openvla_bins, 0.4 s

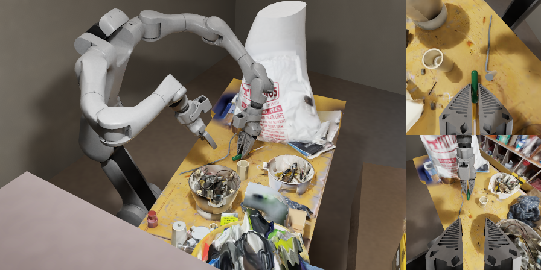R 22 28 1905, 40 55 74, 60 45 -66, 67. L 176 87 2133, -22 88 41, -58 -46 68, 18. Camera 1308, 0 -83 -56

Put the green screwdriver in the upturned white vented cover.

128 128 128 128 128 128 148 133 86 104 129 127 128 0
